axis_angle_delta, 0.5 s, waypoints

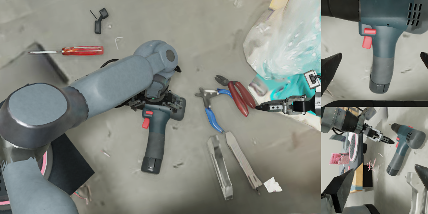R 323 -234 252, 31 88 -36, 20 -43 -88, 83. L 414 14 107, -15 6 -99, -35 -93 -1, 101. Camera 141 76 1336, 22 -7 -97, -28 -96 0

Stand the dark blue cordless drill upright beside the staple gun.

right position: 0.0 0.0 0.0; rotation: -0.94 0.08 0.34 0.1; gripper: 8.4
left position: -1.1 0.1 -8.2; rotation: 0.08 -0.68 -0.73 0.9; gripper: 8.8
